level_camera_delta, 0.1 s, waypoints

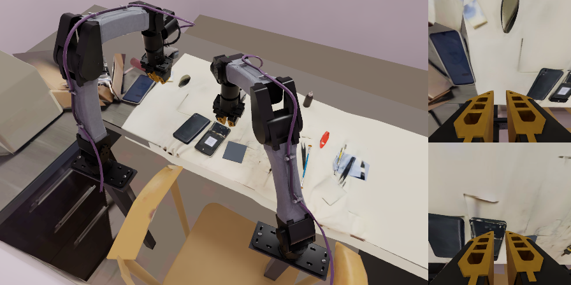R 48 755 621, -1 100 -1, 92 0 -39, 13. L -187 680 751, 0 100 0, 91 0 -41, 14. Camera 798, 0 82 58, 100 0 0

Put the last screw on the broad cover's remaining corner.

R489447473500500500500 L500499499500500501499
